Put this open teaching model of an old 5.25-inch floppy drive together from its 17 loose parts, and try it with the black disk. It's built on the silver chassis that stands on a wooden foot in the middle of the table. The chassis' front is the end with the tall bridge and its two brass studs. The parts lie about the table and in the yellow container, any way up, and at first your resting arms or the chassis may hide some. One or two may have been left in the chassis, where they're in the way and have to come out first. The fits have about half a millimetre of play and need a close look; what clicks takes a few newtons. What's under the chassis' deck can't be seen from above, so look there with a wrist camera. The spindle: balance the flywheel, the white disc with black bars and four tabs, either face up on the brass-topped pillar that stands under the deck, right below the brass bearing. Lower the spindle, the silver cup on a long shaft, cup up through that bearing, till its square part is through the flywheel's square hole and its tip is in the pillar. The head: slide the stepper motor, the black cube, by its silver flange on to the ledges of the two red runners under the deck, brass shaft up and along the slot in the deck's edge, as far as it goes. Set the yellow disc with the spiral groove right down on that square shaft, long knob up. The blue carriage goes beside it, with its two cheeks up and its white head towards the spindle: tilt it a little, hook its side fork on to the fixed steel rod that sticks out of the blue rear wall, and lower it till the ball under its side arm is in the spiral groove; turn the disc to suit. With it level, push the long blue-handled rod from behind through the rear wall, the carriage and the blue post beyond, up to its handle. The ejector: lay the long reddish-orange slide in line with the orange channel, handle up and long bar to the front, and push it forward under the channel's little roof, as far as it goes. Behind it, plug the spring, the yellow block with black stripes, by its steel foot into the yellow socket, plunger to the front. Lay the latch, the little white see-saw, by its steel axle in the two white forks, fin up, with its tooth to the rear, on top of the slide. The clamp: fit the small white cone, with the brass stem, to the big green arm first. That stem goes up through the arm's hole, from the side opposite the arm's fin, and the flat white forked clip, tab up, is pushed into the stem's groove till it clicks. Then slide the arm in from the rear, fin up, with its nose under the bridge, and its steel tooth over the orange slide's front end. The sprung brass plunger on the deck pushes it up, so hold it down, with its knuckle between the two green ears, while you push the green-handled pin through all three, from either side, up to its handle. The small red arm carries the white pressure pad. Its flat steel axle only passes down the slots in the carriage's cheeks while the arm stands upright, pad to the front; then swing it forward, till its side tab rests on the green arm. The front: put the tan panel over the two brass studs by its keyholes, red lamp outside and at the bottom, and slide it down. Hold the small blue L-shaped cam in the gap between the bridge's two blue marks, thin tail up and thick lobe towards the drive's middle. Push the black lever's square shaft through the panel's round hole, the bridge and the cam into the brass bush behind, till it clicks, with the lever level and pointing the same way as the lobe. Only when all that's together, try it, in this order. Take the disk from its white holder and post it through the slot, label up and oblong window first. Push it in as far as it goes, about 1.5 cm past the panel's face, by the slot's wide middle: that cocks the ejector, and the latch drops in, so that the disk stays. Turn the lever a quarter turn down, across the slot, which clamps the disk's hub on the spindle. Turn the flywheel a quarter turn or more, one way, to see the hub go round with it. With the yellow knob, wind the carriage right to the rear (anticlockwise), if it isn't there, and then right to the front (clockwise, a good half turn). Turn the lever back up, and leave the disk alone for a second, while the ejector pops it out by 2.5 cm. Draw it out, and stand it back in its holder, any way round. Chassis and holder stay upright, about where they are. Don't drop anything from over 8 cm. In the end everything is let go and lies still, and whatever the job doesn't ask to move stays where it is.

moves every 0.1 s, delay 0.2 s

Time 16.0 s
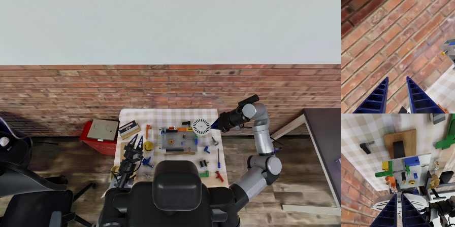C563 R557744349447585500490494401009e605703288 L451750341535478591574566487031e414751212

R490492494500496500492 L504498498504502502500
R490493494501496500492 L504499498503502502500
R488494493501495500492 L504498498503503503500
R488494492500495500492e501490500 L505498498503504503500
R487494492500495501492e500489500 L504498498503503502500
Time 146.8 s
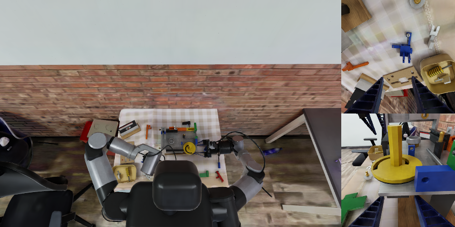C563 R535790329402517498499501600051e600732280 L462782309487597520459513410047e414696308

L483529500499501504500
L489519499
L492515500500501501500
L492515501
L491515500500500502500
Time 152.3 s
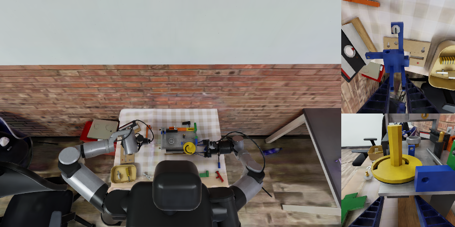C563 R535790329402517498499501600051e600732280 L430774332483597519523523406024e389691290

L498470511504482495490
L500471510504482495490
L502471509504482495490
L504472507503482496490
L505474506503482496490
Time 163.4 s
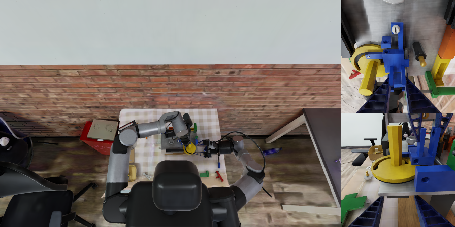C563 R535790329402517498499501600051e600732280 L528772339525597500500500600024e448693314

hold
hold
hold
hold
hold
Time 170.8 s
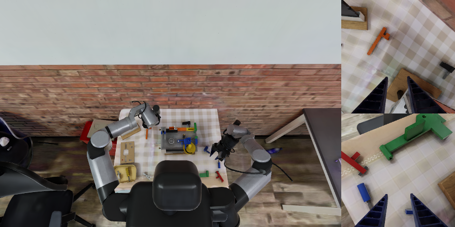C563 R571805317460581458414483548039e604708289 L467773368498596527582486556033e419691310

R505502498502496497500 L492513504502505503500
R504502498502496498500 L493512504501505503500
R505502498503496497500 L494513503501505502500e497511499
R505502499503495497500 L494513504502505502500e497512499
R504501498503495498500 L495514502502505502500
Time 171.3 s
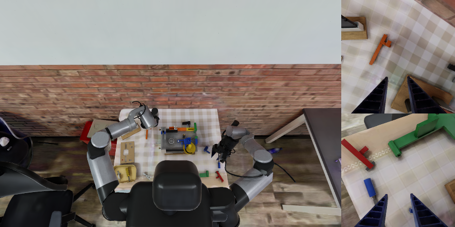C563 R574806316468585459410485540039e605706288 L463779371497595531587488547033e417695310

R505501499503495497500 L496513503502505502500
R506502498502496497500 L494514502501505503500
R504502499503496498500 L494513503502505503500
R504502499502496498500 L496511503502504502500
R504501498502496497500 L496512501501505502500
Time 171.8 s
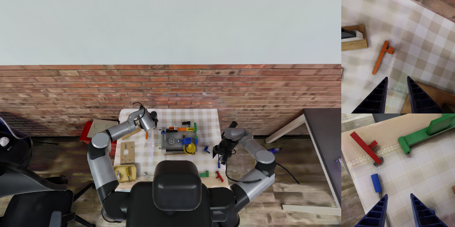C563 R577807315476589461406488532039e606704287 L460786373496594535591490539033e416699309

R505502498503495497500 L496513502502506503500
R505502498503495497500 L495515503502505503500
R506502498503495497500 L496515502502506503500
R505502498503495497500 L495514502502506503500
R505502498503495497500 L497513501501505502500
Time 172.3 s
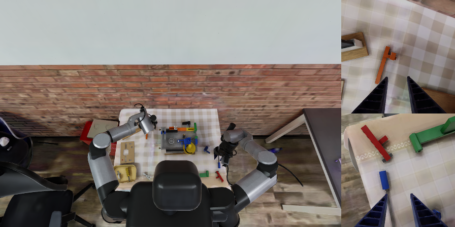C563 R580808314484592464403492524039e608702286 L458792374495592539595492530033e415702309

R504502498503495498500 L498512501502505502500
R505501498502496497500 L497511501502505503500
R505502498502496497500 L498511499501505502500
R503502499503496498500 L500509500502505502500
R504501499502496498500 L498509500502504502500
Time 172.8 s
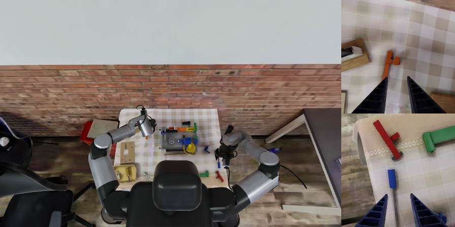C563 R583810313492594467401497515039e609701284 L457797375496591542598495521033e415704308

R503501498501497498500 L500508500501504502500
R503501499502497498500 L500508500500504502500
R503501499502497499500 L500506500501504501500e499508498
L498505500e498507498
L499505499501502501500
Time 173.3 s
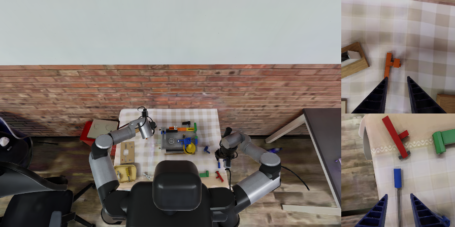C563 R585810312497595470400499510039e609700283 L456801376496589545599498513033e415706308

L500504501501503502500
L500506498501504502500
L501506499501504502500
L500506498501504502500
L501505500502504502500
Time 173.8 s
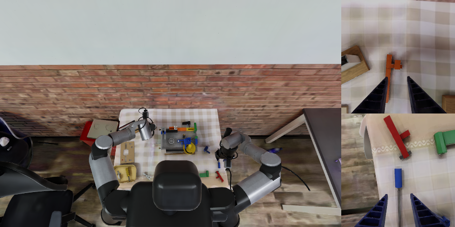C563 R586810312497595471400499509039e610700283 L456803376496588547600500508033e414708308

L501506498501504502500
L501506498501504501500
L501506499501504501500
L500505499501503502500
L499503499
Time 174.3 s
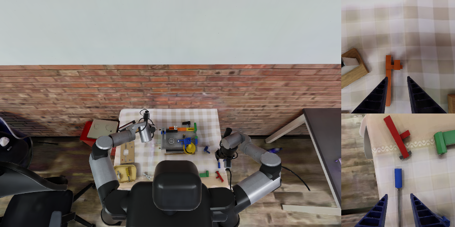C563 R586810312497595471400499509039e610700283 L456806376497587549600502502033e414709307

L501502498
hold
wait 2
R500505499500500499500
R500509498
R498510496
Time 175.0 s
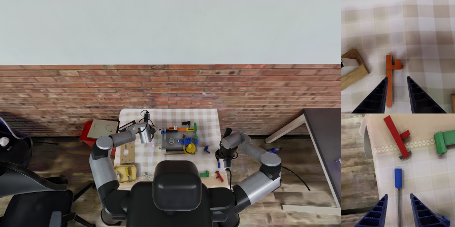C563 R586811313497596471400500509039e610700283 L456806375497587550600503500033e414710307

R500507497
R500507498
R500508498501500500500
R500507498
R499506497
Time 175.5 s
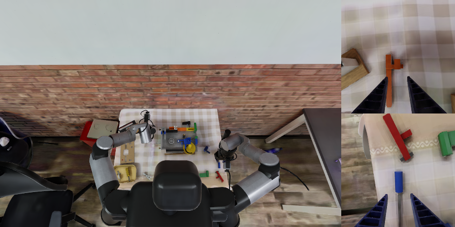C563 R586815311498596472400500509039e609702283 L456806375497587550600503500033e414710307

R499506498
R499505498
R500504499
R500505499
R500506499
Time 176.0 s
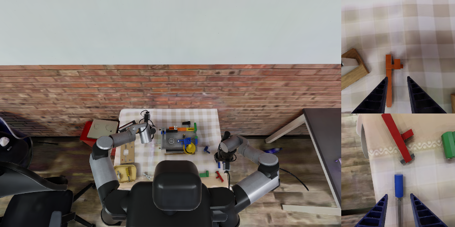C563 R585817310497596472400500509039e609703283 L456806375497587550600504500033e414710307

R500506499
R500505499
R500505498
R500504499
R500504499
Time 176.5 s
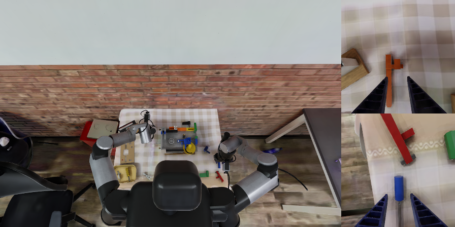C563 R585820310497596472400500508039e609704283 L456806375497587550600504500033e414710307

R500504499
R500505498
R500504499
R500502500500500499467
R500501501500500499467
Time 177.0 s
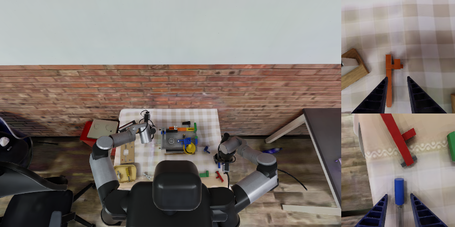C563 R585821309497596472400500509039e609705284 L456806375497587550600504500033e414710307

R498500500500500500481
R498500501500500500492
R499500501500500500492
R499500501500500500492
hold
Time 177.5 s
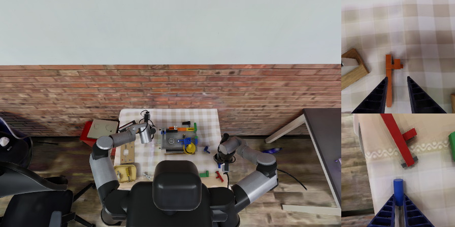C563 R585822309498596472400501508015e609705283 L456806375497587550600504500033e414710307

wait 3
R500494500
R500488500
R500485500
R499489501
R498490503501495500490
R498488506502490499490
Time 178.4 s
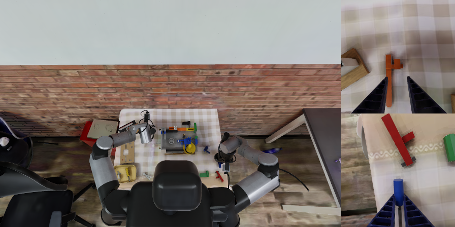C563 R586817309498596471400501509015e609703283 L456806375497587550600504500033e414710307

R498491505502493499490
R498492506502492499490
R498490507502487498490
R497490507502488499490
R497490506502488499490
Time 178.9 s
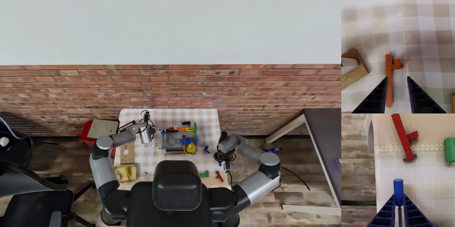C563 R585812312506597475400504491015e609700284 L456806375497587550600504500033e414710307

R499488507503487498490
R497489507503488498490
R497490506502488498490
R497489507502487498490
R497490507502488499490
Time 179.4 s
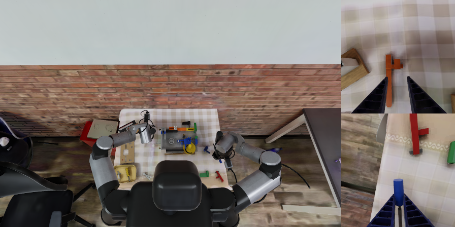C563 R584807316514597481405508470015e609697284 L456806375497587550600504500033e414710307

R498490507503488499490
R498489508503487498490
R497490506502488498490
R497490506502488499490
R497488507503487499490
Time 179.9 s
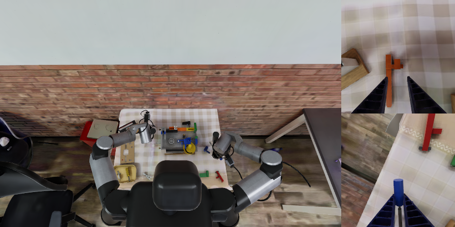C563 R582802320520597489414512450015e609695285 L456806375497587550600504500033e414710307

R498489507503489498490
R497490507502488498490
R497489508502486498490
R497489507503488499490
R497489507503488499490e503499495
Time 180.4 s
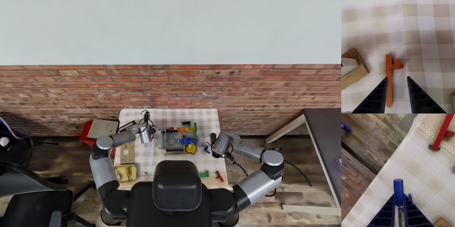C563 R581797323525597499429517432015e609692285 L456806375497587550600504500033e414710307

R497489508503487498490e503499496
R497491506502489499490
R497490506502488499490
R497488509503487498490
R497490508503489498490
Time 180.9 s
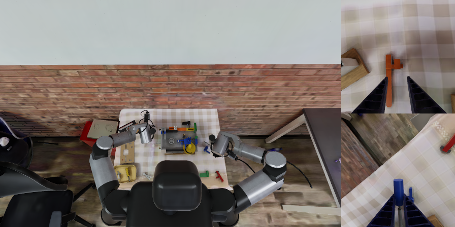C563 R580792327527596508446522419015e609691283 L456806375497587550600504500033e414710307

R497489507503488498490
R497488507502486498490
R497490507502489499490
R497489508503489499490
R496488509503486499490
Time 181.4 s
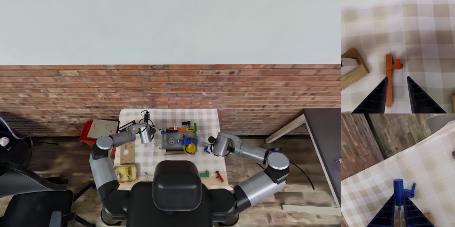C563 R579787331527595518466527410015e610688282 L456806375497587550600504500033e414710307

R496490508503488499490
R497490507503489498490
R496488508503487498490
R497490507502490499490
R496492505502492500490
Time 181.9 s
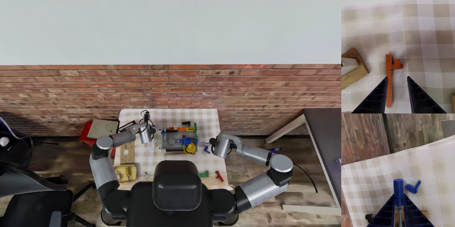C563 R577781335525593529489532406015e611685280 L456806375497587550600504500033e414710307

R495493505502492499490
R495495503501495499490
R494498501
R493499500
R493499500
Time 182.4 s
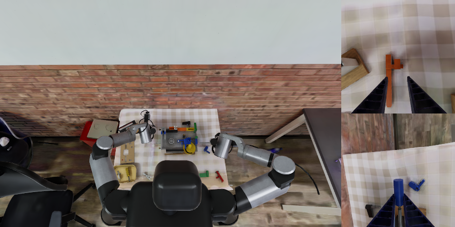C563 R576779337523592533498534406015e611684279 L456806375497587550600504500033e414710307

R494499500
R494500500
R496500500
R498499500
hold
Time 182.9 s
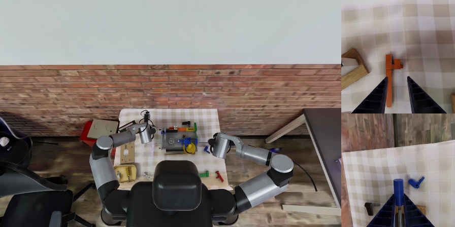C563 R573779337523592533498534406015e611685280 L456806375497587550600504500033e414710307

hold
hold
hold
L503487498499501498500
L506475497497503496500
L508459497497505493500
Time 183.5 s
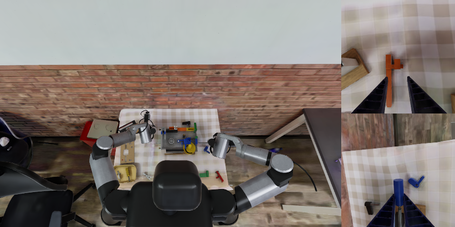C563 R573779337522592533499534406015e611685280 L456805374498587549600503499033e413707307

L511452493497506492500
L512449489497507491500
L514449486496508490500e477481487
L513450483495509490500e478485486
L515453480495509489500
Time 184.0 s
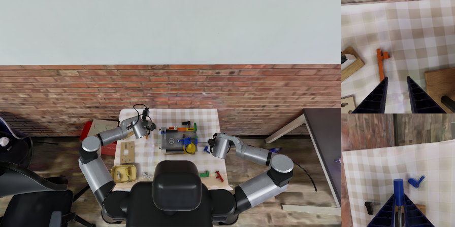C563 R573779337522592533499534406015e611685280 L462782369516590541598488487033e404696303

L515457476495509489500
L518458474494509489500
L522463470494510488500
L526467469494510487500
L524478471495508490500
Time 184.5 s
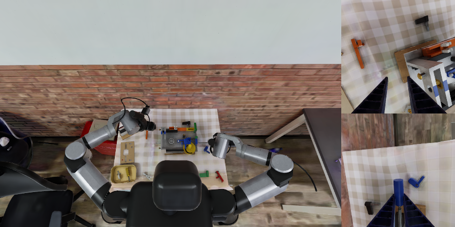C563 R573779337522592533499534406015e611685280 L472760355542587525590465473033e396690297

L523486476496507492500
L523489477496507492500e499510501
L526492478496506492500e502513503
L528496477496506493500
L528497479496506493500
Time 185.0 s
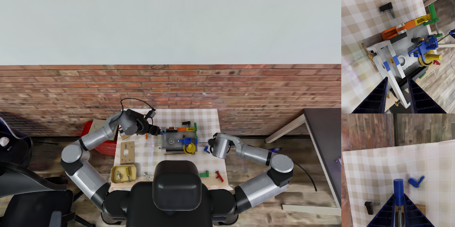C563 R573779337522592533499534406015e611685280 L486752341558580511578448465033e395692296

L529498481496506493500
L530500482496506494500
L528501483497505494500
L517500491498502496500
L514501493498502497500
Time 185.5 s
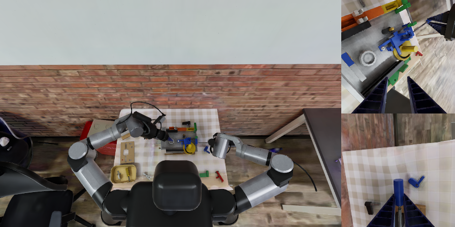C563 R573779337522592533499534406015e611685280 L501752331568573500567437461033e399696299

L516502493499502497500
L514502494499502498500
L511502495499501498500
L509501496499501498500e505509502
L507502496e504509502
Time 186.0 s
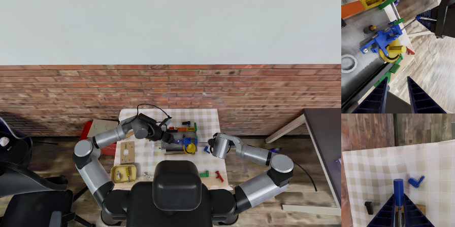C563 R573779337522592533499534406015e611685280 L508752328571570496563434460033e402700302

L506501498
L505500499499500499500
L505500498
L505500499499501499500
L505501498
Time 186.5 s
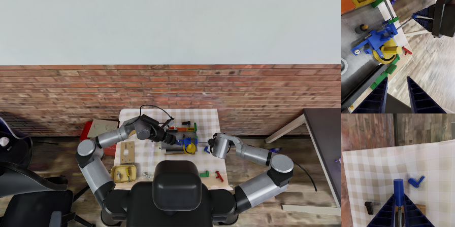C563 R573779337522592533499534406015e611685280 L512753326572569494562432460033e404702303

L503501500
hold
hold
hold
R499501500500500499504
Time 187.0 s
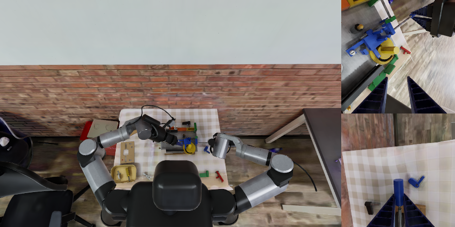C563 R573779337522592533499534406015e610685280 L513753326572569493561432460033e405703303

R498501500
R496501499
R498501499
R497501500
R496501500
R496500500
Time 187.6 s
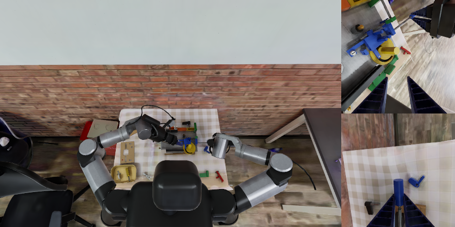C563 R572779337523591533499534406015e610685281 L513753326572569493561432460033e405703303

R496500500
R497500500
hold
hold
hold
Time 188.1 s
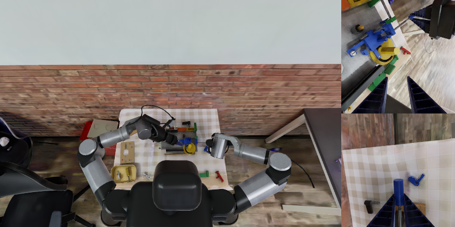C563 R571779337523591533499534406015e609686283 L513753326572569493561432460033e405703303

R494500500500500499506
R491500500
R493500500
R494500500
R492500501
R492500501
R493500501
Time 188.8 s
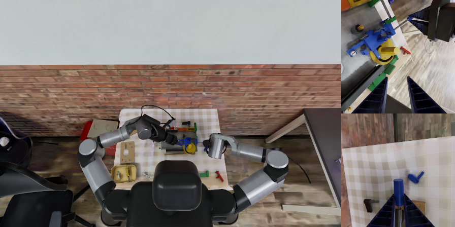C563 R567779337524591533499534406015e608687285 L513753326572569493561432460033e405703303

R493500500
R493500500
R495500500
R495500501
R495500501
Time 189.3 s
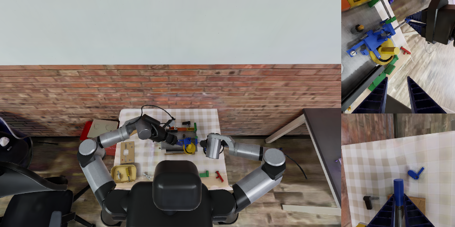C563 R564779337524591533499534406015e606687288 L513753326572569493561432460033e405703303

R494500500
R495500500
R495500500
R496500500
R496500500
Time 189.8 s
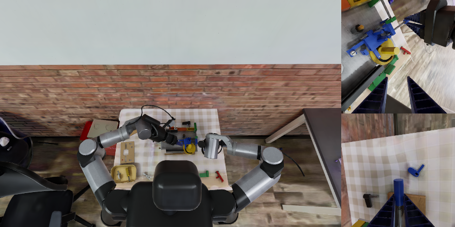C563 R562779337524591533499534406015e605688289 L513753326572569493561432460033e405703303

R496500500
R496500500
R496500500
R495500500
R497500500
